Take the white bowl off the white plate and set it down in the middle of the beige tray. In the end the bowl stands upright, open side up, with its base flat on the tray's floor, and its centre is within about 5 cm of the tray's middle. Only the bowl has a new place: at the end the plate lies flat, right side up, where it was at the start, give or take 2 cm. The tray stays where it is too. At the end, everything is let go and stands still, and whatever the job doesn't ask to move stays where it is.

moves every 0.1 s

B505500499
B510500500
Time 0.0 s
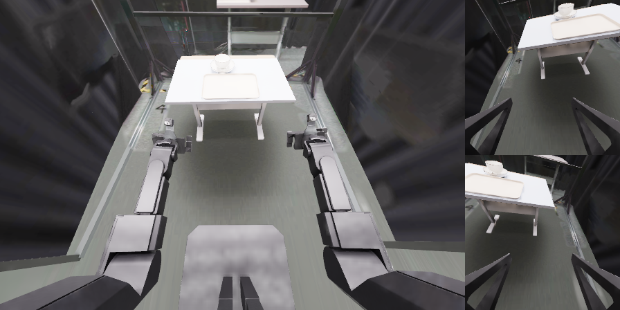C560 R574625356508549587598483501099e581606237 L438631351490553584599515502099e434607234

L499501499 B515500500
L499501499 B519500500
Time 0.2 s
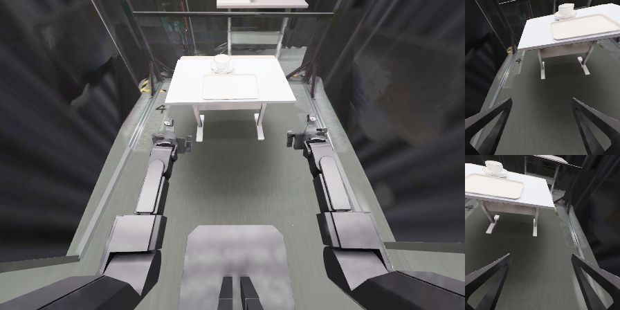C560 R574625356508549587598483501099e581606237 L438631351490553584599515502099e434607233

B521500500
B521500500
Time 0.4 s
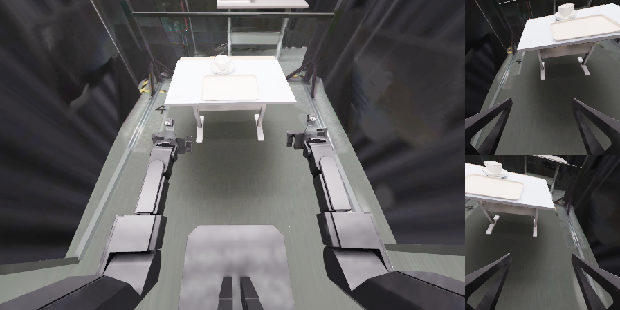C560 R574625356508549587598483501099e581606237 L438631351490553584599515502099e434607233

B521500500
B521500500
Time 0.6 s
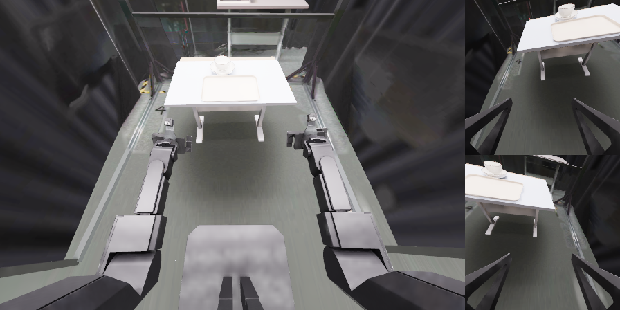C560 R574625356508549587598483501099e581606237 L438631351490553584599515502099e434607233

B521500500
B521500500
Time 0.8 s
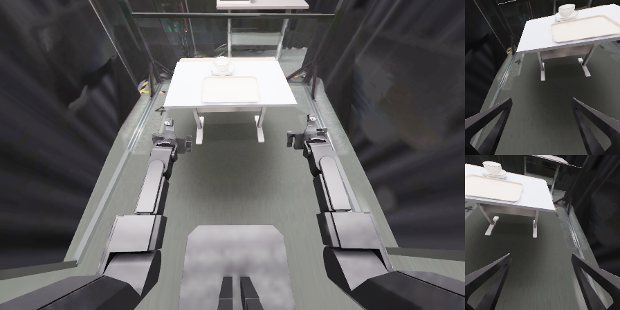C560 R574625356508549587598483501099e581606237 L438631351490553584599515502099e434607233

B521500500
B521500500
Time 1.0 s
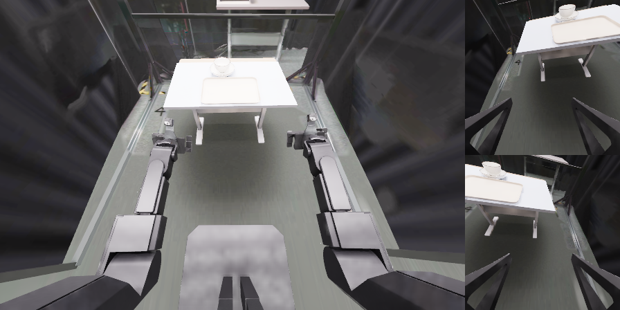C560 R574625356508549587598483501099e581606237 L438631351490553584599515502099e434607233

B521500500
B521500500
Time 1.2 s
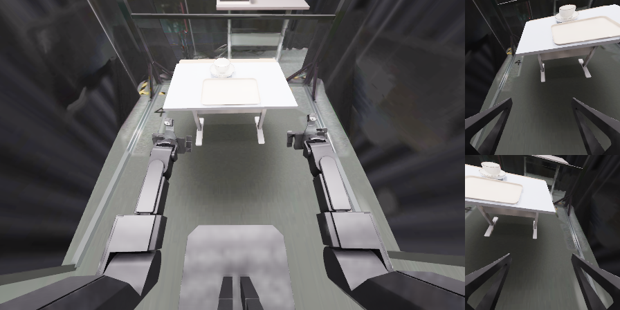C560 R574625356508549587598483501099e581606237 L438631351490553584599515502099e434607233

B522500500
B522500500
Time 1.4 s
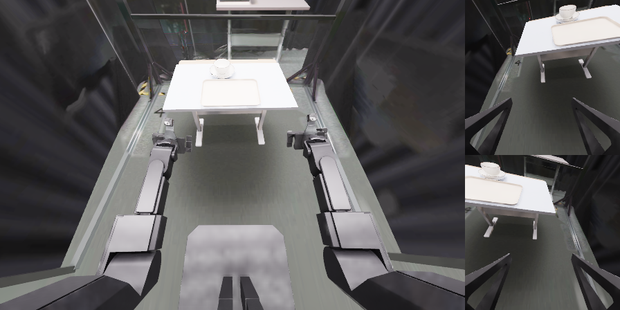C560 R574625356508549587598483501099e581606237 L438631351490553584599515502099e434607233

B522500500
B521500500
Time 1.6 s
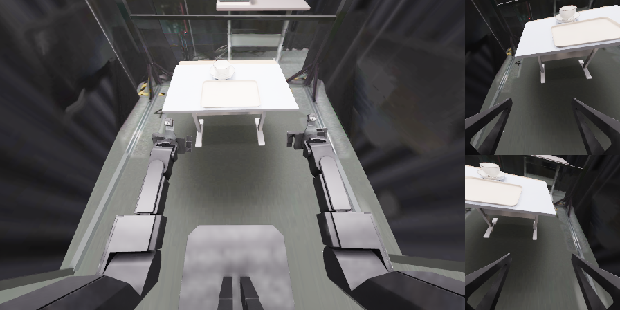C560 R574625356508549587598483501099e581606237 L438631351490553584599515502099e434607233

B521500500
B521500500
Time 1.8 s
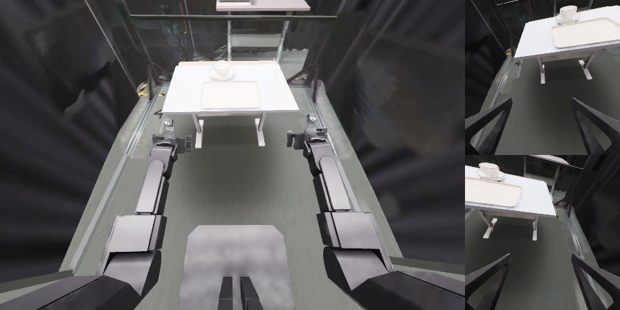C560 R574625356508549587598483501099e581606237 L438631351490553584599515502099e434607233

B521500500
B521500500
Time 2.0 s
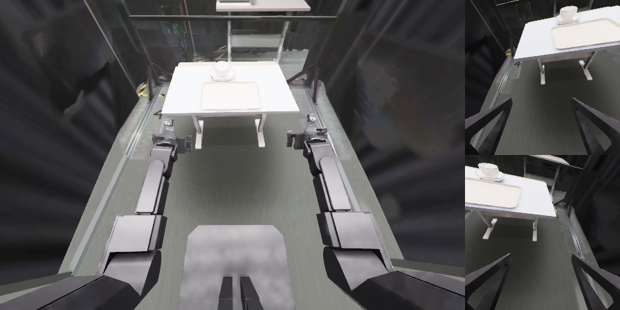C560 R574625356508549587598483501099e581606237 L438631351490553584599515502099e434607233

B521500500
B521500500
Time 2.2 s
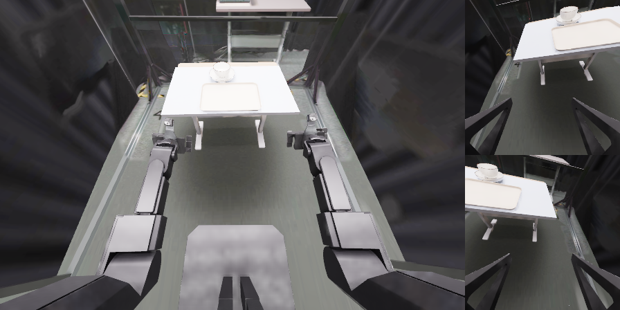C560 R574625356508549587598483501099e581606237 L438631351490553584599515502099e434607233

B521500500
B521500500
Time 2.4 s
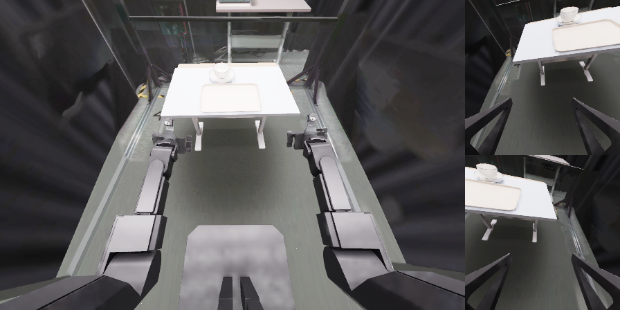C560 R574625356508549587598483501099e581606237 L438631351490553584599515502099e434607233

B521500500
B521500500
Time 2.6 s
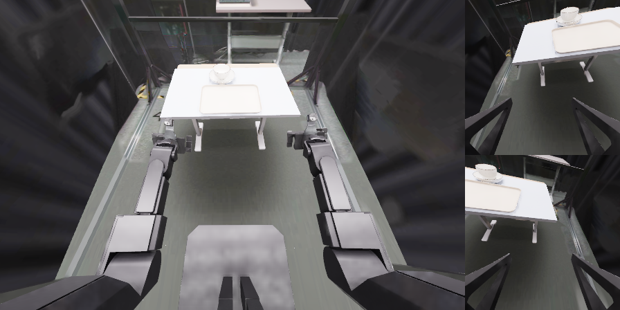C560 R574625356508549587598483501099e581606237 L438631351490553584599515502099e434607233

B521500500
B521500500
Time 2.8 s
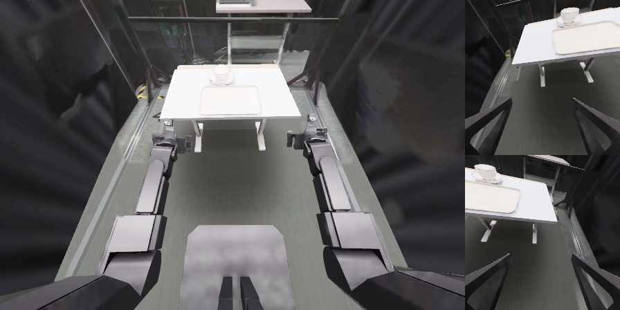C560 R574625356508549587598483501099e581606237 L438631351490553584599515502099e434607233

B521500500
B521500500
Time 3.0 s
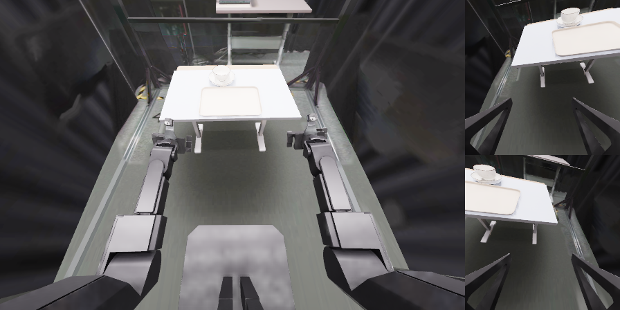C560 R574625356508549587598483501099e581606237 L438631351490553584599515502099e434607233

B521500500
B521500500
